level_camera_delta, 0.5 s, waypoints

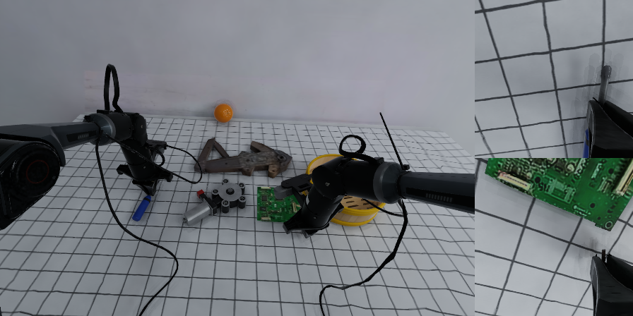R 193 489 273, 9 99 7, 93 -10 36, 6. L -225 491 390, 1 100 0, 99 -1 -17, 5. Camera 512, 3 68 74, 100 -4 0

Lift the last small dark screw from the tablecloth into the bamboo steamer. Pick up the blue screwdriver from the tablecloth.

R552421533502528507494 L552424488511482476495
